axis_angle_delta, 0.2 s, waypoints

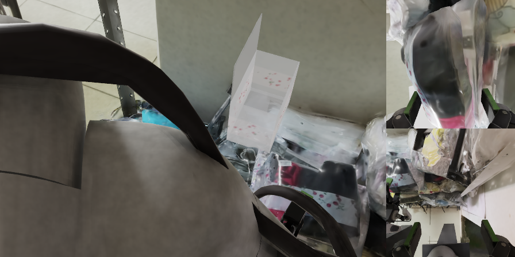R 243 -333 649, 48 0 -88, 0 -100 0, 91. L 376 -80 349, 90 -15 -40, -40 7 -92, 91. Camera -47 -52 1099, 56 24 -79, 39 -92 0

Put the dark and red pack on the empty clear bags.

left position: -0.2 0.5 1.0; rotation: -0.15 -0.98 0.16 3.0; gripper: 9.0
